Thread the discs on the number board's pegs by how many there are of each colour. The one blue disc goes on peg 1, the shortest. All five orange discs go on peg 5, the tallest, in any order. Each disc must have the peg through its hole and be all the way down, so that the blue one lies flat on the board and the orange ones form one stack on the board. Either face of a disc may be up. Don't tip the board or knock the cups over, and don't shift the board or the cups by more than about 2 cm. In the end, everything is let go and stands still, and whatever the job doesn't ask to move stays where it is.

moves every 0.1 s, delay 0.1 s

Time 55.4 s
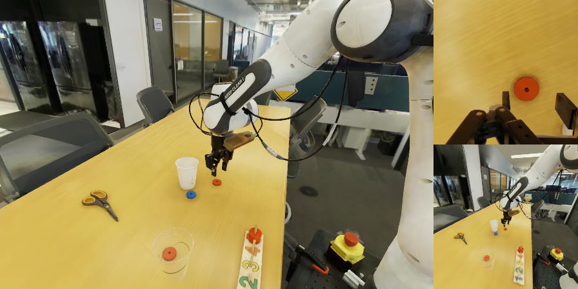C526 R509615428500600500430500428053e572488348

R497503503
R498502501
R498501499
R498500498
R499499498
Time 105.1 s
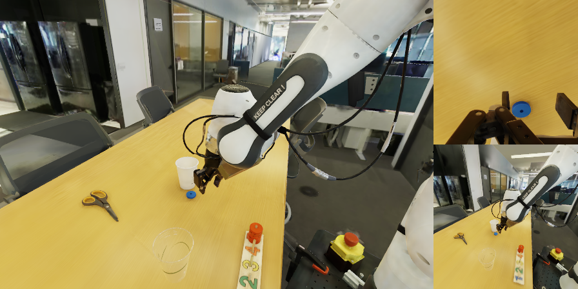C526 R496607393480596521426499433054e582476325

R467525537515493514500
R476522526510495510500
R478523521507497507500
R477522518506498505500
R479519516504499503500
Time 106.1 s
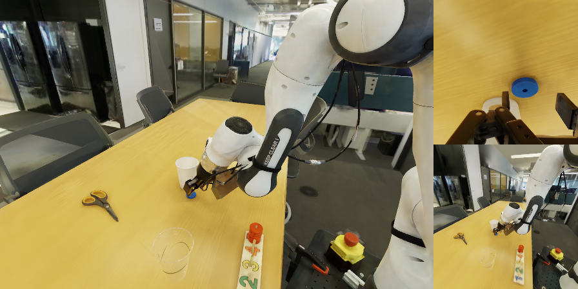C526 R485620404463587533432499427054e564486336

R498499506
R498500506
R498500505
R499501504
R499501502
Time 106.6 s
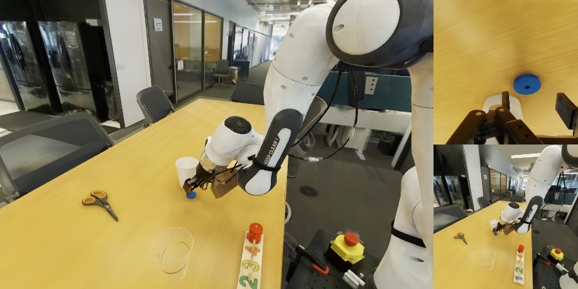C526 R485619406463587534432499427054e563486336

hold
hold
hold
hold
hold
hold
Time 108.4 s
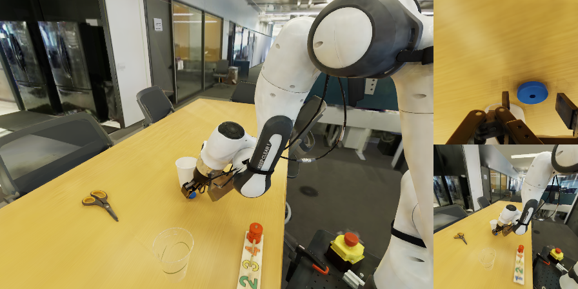C526 R483625408466587534432502427054e558490338

R495505503
R496503502500501503500
R496502502500501503500
R496501501
R498502501
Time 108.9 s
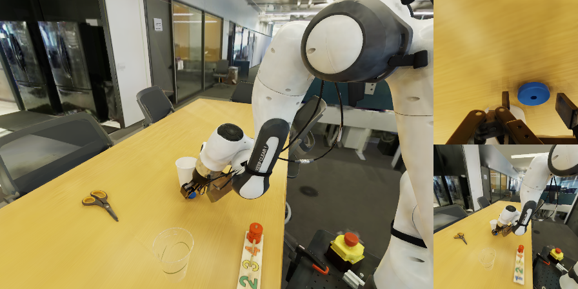C526 R482626409464587534431501427054e556491339

R499502501
hold
hold
hold
hold
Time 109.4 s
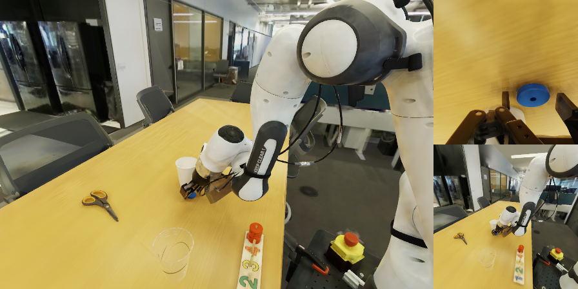C526 R482627409464587534431499428054e555492339

hold
hold
hold
hold
R501499500500500500460
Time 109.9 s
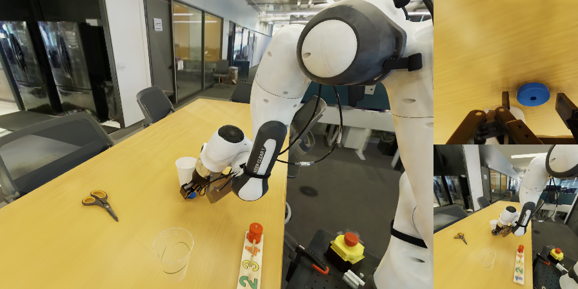C526 R482627409464587534431500427054e555492339

R501499500500500500460
R501499499500500500460
R501499499500500500460
R505491495499499499463
R508483490499498499463
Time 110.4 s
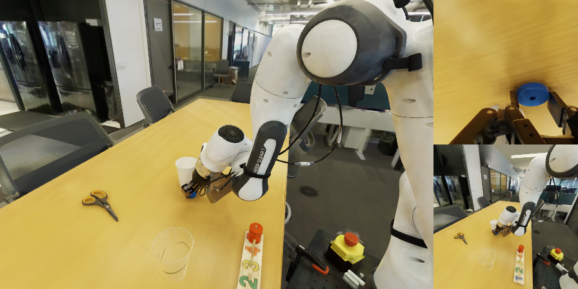C526 R482627409463586534431500427037e557492340

R512483486496495497463
R515480485496493495490
R517481488497493495490
R519479491497491494490
R520480489497490493490
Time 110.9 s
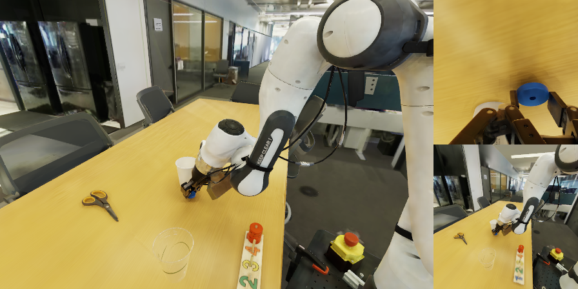C526 R482623406464589528436498423037e567488344

R520481481495487490490
R519483482496488491490
R522482477495485489490
R525483472495482487490
R527483468495480486490
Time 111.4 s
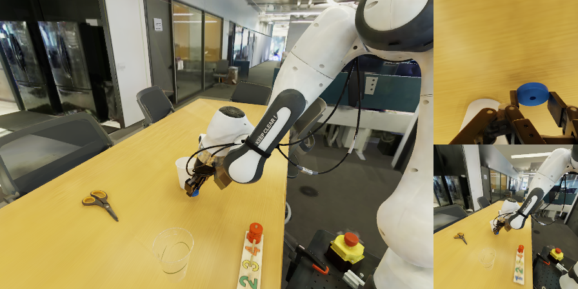C526 R485618400469594515450498413037e580485347

R528484467496479485490
R529486467497478485490
R529488467499478485490
R529489468500478485490
R529490470502478486490
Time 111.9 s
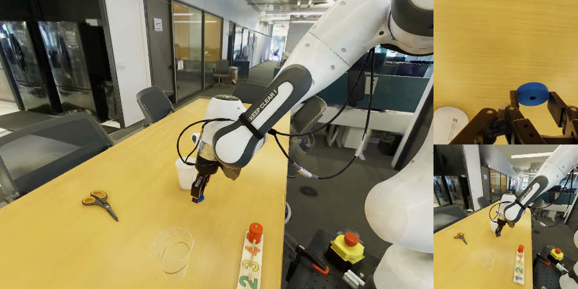C526 R491614386481598501477496403037e586480341

R529491471503479487490
R529491473504479488490
R530492474505479488490
R531492476506479489490
R531493477507479490490
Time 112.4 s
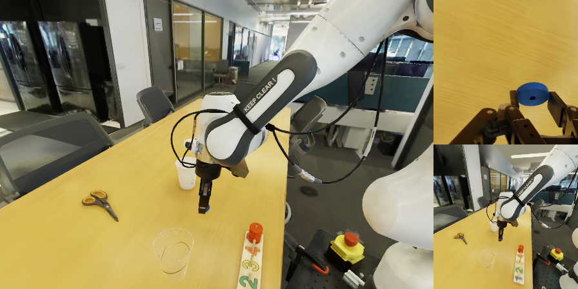C526 R496612371491599493505494400037e584477328

R531493478508479491490
R530492478509478492490
R529491478509478495490
R528490479508479497490
R527489478507479499490
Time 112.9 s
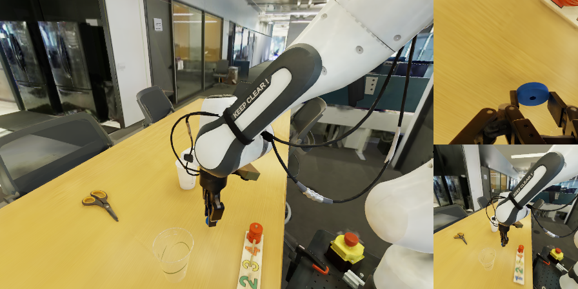C526 R503612359497600494533496406037e581475307

R527489477506479500490
R526490476504479501490
R526490475502479502490
R525490474501479504490
R525490473499479505490
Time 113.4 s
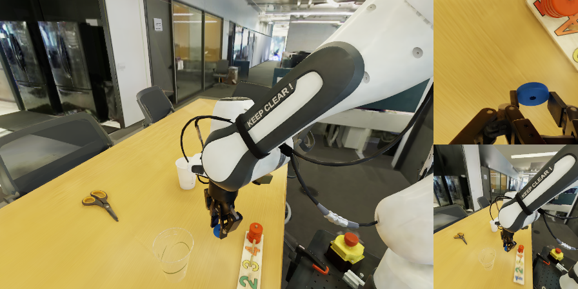C526 R508610348494600493558498419037e587476292

R525491472498479506490
R524491471497479506490
R524492470495479507490
R523492470494478507490
R523494469492478507490
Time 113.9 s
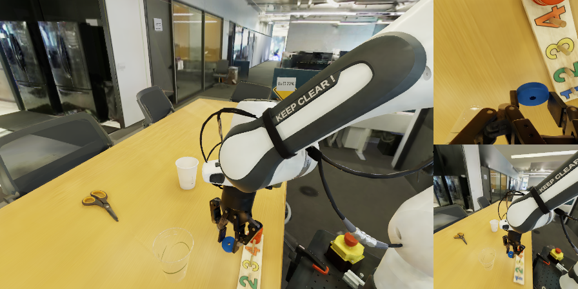C526 R514608335488598483579499439037e597476286

R523496469490479507490
R522500469489479507490
R521503469488479507490
R520508471487480506490
R517512474487481505490
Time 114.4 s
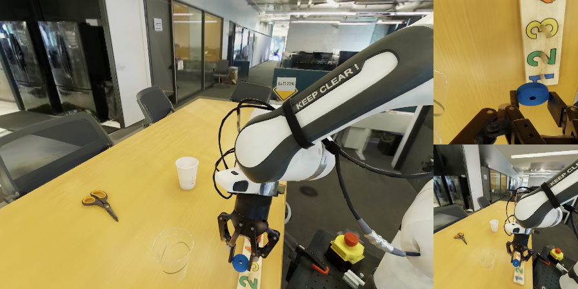C526 R521609323487593465593500464037e603476287

R513513480489485503490
R508515486491489502490
R505516490493492501490
R503515493494494500490
R501513496495496500490
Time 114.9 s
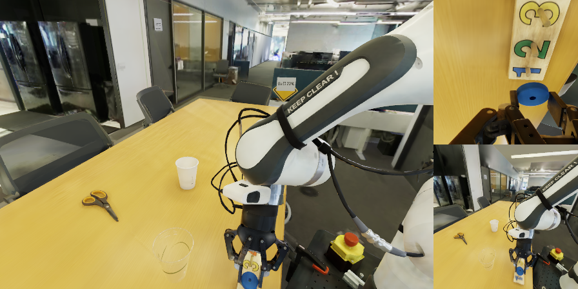C526 R525614317490588454598500479037e600474294

R498511499496497500490
R496510501
R495510502
R495510503
R496507503
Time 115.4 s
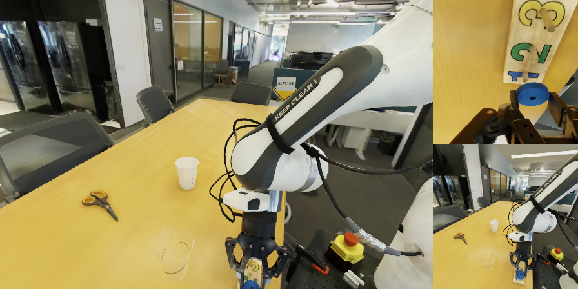C526 R525618316491586450598500482037e596473299

R496505503
R496502503
R496501503
R496500503
R496500503
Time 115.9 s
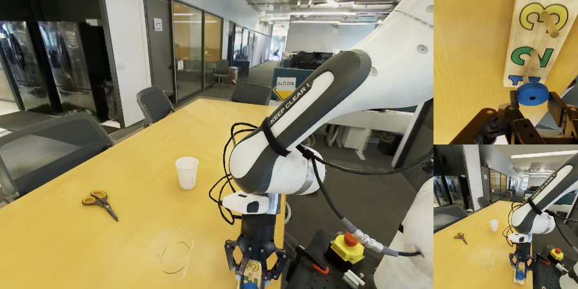C526 R525619316492586450598499482037e594473302

R497500503
R498500502
hold
hold
hold
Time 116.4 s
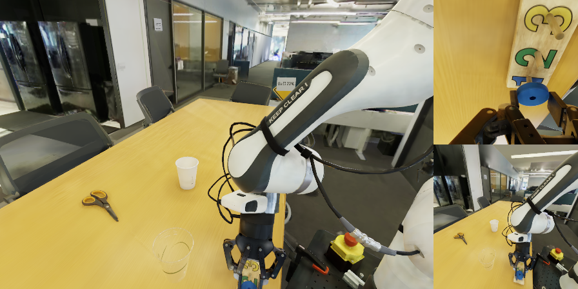C526 R524619317491586450598500482037e594473302

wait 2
R500501501
R500503502
R500504502
R500504501
R499503500
hold
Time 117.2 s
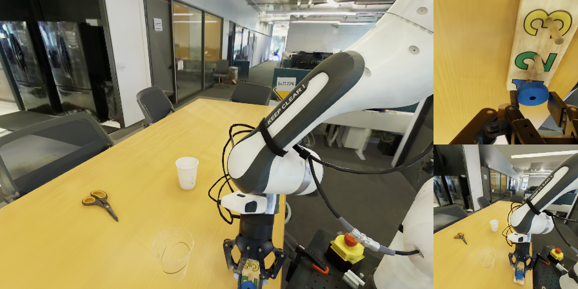C526 R524620317491586451598499481037e593473303

hold
hold
R500501500
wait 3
R500501500
hold
hold
R500501499
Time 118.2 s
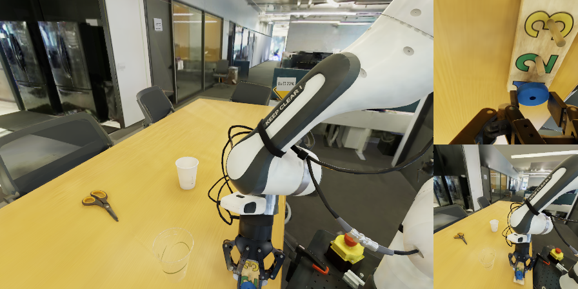C526 R524620317491586450598499481037e592473304

hold
hold
R500501500
R500502500
R500502500
R500503500
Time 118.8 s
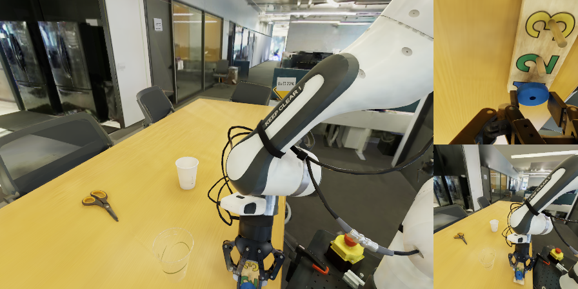C526 R524621317491586451598500481037e592473304

R500502500
R501502500
R501502500
hold
hold
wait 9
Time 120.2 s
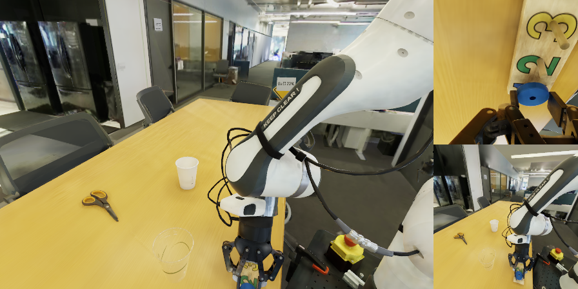C526 R524622317491587451598499481037e591473305

R500498500
R500497500
R500496500
R500499500
R499502500
R499505500
R499505500
R500505500
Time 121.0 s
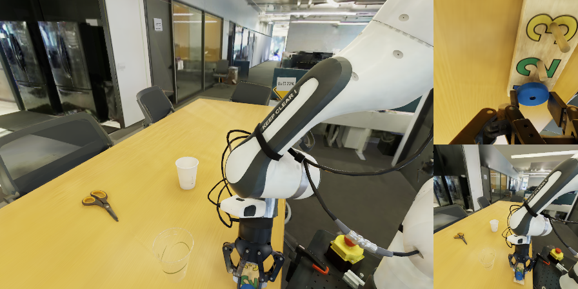C526 R524622317491587451598500482037e590473306

R500504500
R499503500
R499502500
hold
hold
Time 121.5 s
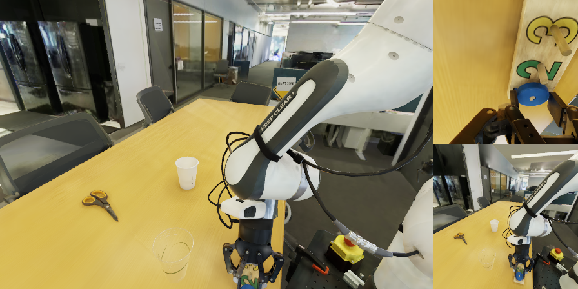C526 R524623317491587451598499482037e590473307

hold
hold
hold
R499499499500500500517
R499499500500500501517
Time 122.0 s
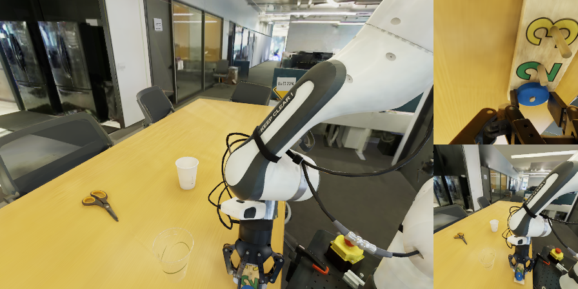C526 R525624317491586451598499481037e589473307

R499499500500500501517
R499499500500500500510
R500490500
R500481500
R501466499
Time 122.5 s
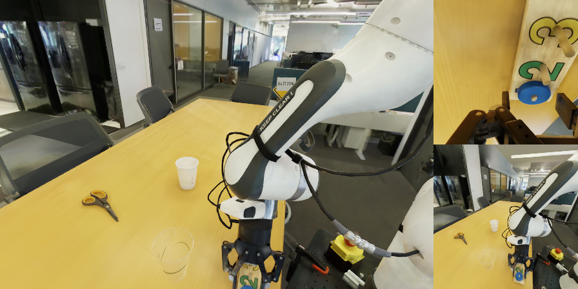C526 R523623317490586450598500482054e591473305

R503452500
R506445501
R509443502503501498500
R511449502503501497530
R512456501503501497530
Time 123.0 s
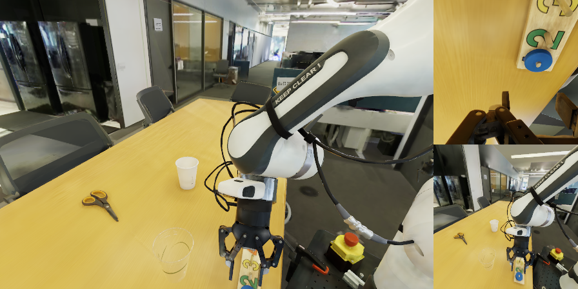C526 R521607317489585449598502482057e600474295

R512466500503501497527
R512474500502501496518
R511484500502501496508
R510490499501501496500
R510494499501501496500
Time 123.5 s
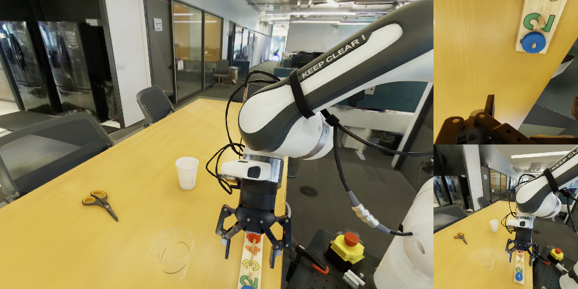C526 R522599318488586450598504482084e607476287

R510495499500501496500
R510496499500501496500
R510496499501501496500
R508496499501501496500
R505497498
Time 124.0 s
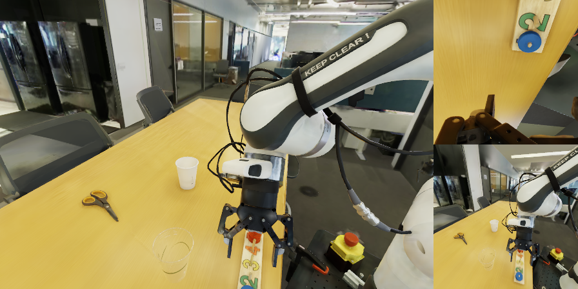C526 R524598318490586450598501482084e608477286

R503498499
hold
hold
R501502500
R501502500
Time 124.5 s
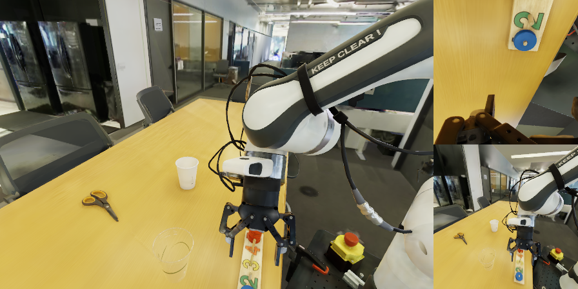C526 R524597317491587451598500481084e610477285

R501502500
R500502500
hold
hold
hold
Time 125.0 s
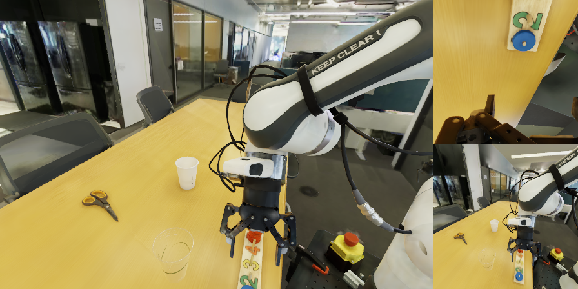C526 R524597317491587451598499481084e610477285

hold
hold
hold
hold
hold
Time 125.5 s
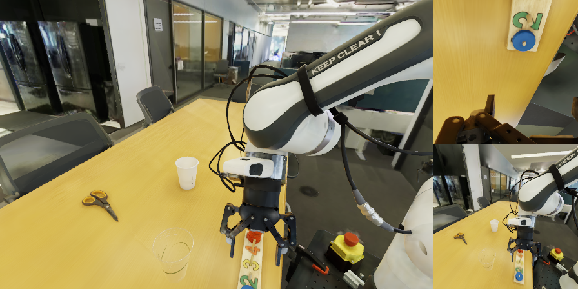C526 R524597317491587451598499481084e610477285

done
